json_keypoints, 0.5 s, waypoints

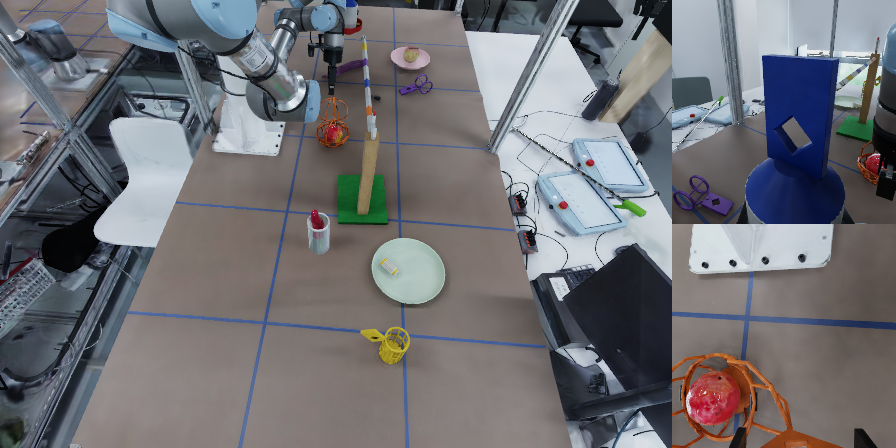R 314 131 127, -4 -33 -94, -8 94 -32, 87. L 370 432 293, 55 -75 -38, -81 -59 0, 65. Camera 406 -1129 996, -2 57 -82, 100 7 2
{"right": {"points": [318.3, 170.2, 240.2, 317.6, 80.5, 144.2, 309.4, 181.5, 109.5]}, "left": {"points": [304.1, 521.2, 339.0, 335.3, 406.7, 292.9, 403.7, 456.8, 293.1]}}

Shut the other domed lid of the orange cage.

{"right": {"points": [317.6, 69.1, 296.2, 300.7, 7.4, 181.3, 316.1, 113.5, 172.4]}, "left": {"points": [304.7, 521.2, 339.4, 351.8, 418.6, 293.1, 387.9, 444.9, 293.0]}}
